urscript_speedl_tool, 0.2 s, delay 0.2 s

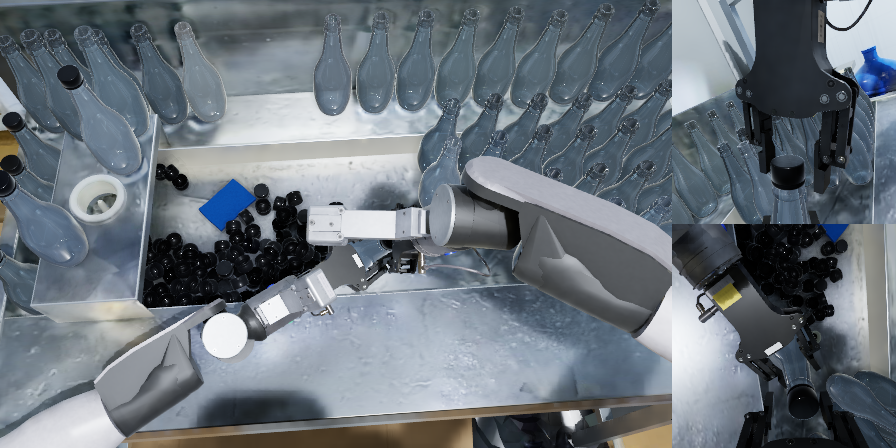R 78 733 336, -20 93 32, 8 -31 95, 43. L 65 797 362, 82 9 57, 50 37 -78, 36. Camera 983, 0 90 45, 100 0 0

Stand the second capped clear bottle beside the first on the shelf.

speedl(in_tool([0.001, -0.002, 0.000, 0.00, 0.00, 0.00]), a=5) # right
rq_move(95) # right
speedl(in_tool([-0.001, -0.002, 0.001, 0.00, 0.00, 0.00]), a=5) # left
rq_move(255) # left
